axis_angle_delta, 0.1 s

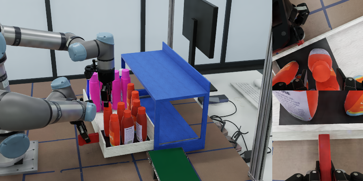R 358 355 66, 31 1 -95, 6 -100 0, 18. L 462 402 222, 0 0 -100, 34 94 0, 55. Camera 269 -1102 1005, 19 88 -43, 98 -21 0

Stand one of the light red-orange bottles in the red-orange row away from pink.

right position: 0.0 0.1 0.4; rotation: 0.79 -0.61 -0.04 0.4; gripper: 0.0
left position: 0.0 -0.1 -1.6; rotation: -0.37 0.80 -0.47 0.1; gripper: 1.5
